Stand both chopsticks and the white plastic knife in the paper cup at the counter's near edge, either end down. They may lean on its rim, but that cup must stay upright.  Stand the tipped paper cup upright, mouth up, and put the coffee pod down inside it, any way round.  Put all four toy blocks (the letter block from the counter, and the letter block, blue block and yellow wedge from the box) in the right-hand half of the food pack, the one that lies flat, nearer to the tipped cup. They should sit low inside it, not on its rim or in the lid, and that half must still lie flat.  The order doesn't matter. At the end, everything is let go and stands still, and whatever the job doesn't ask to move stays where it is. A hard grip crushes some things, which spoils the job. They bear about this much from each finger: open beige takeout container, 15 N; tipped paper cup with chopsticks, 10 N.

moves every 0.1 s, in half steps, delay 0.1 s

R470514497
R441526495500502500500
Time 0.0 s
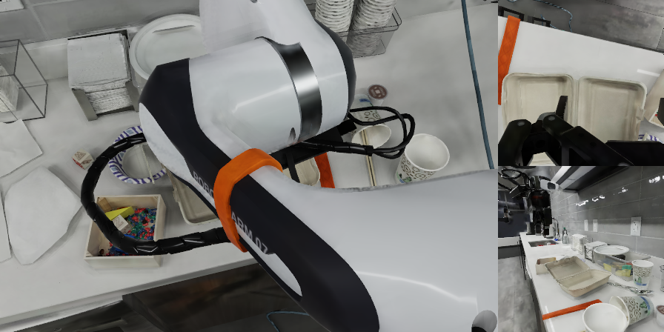C560 R502642320500600495409498458088e554556217

R399550490501514502500
R367572488499526503500
R353588487498540504500
R350594486498550504500
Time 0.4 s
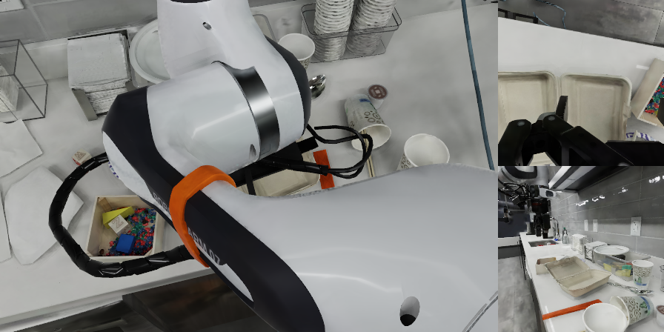C560 R489648318499600496407498464088e551554221

R351596488496558505500
R352596490496560505500
R351596491497558506460
R349594492497556506460
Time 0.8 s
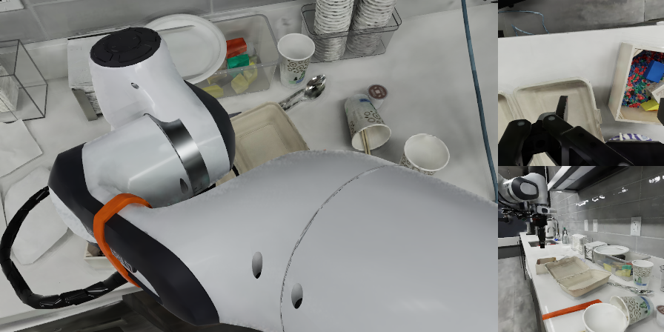C560 R468663315497600496401497489086e542552232

R357590494494544506462
R365584496494534506472
R394566502495522503482
R421552507497514502491
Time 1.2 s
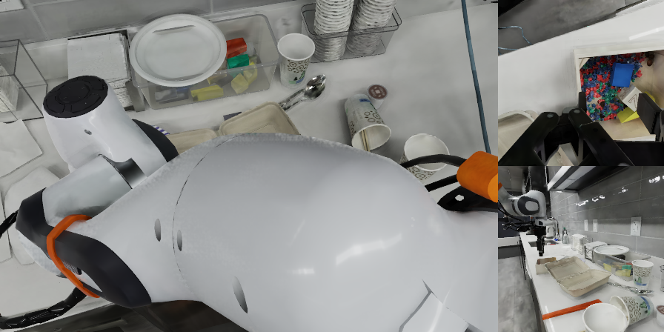C560 R449676313494600496401494510050e532553245

R451528511498508501500
R472512512
R483500510
R489494509
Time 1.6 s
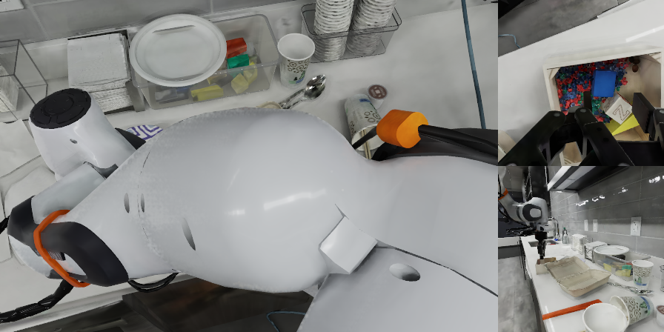C560 R442682313493600494401494513046e526554253

R491494508
R492494507
R493496504
R494498501
